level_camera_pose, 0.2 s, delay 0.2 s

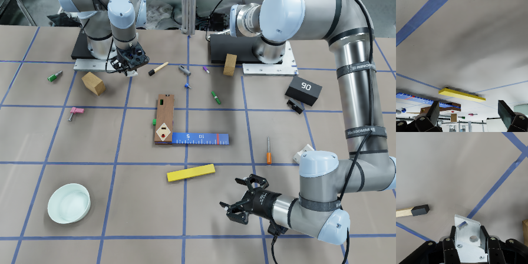R -245 749 725, -13 98 17, -80 0 -60, 39. L 129 738 223, -63 64 43, -57 0 -82, 87. Camera 803, 4 86 51, 100 -5 0
R439687431487598517420500440039 L532685306437564543443500418087

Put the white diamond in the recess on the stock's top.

R439676431487598517420500440000 L532685306437564543443500418088
